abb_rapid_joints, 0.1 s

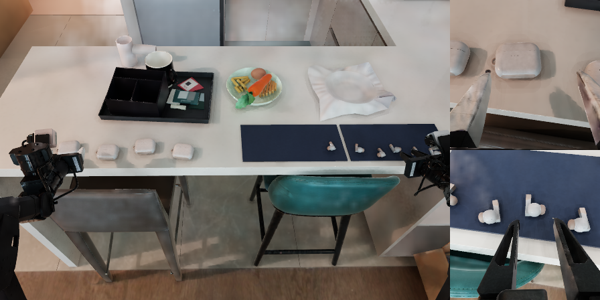R joints -26 137 -99 -4 33 -20, 565 -506 45, 88 19 -43, 22 -98 1, 33. L joints 14 123 -64 -31 -1 1, 521 452 57, 90 19 -40, 20 -98 0, 77. Camera 1 2 749, 62 1 -79, 4 -100 1
T_ROB_R: MoveAbsJ [-25.7,137.0,-98.5,-4.4,33.3,-20.2], vmax, fine, tool0;
T_ROB_R: g_MoveTo 33.3;
T_ROB_L: MoveAbsJ [13.9,123.3,-64.5,-30.8,-0.9,1.1], vmax, fine, tool0;
T_ROB_L: g_MoveTo 77.2;

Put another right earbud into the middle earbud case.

T_ROB_R: MoveAbsJ [-24.9,138.2,-99.1,-5.7,32.2,-18.6], vmax, fine, tool0;
T_ROB_R: g_MoveTo 34.0;
T_ROB_L: MoveAbsJ [10.4,121.4,-59.8,-32.5,-0.9,0.6], vmax, fine, tool0;
T_ROB_L: g_MoveTo 78.4;
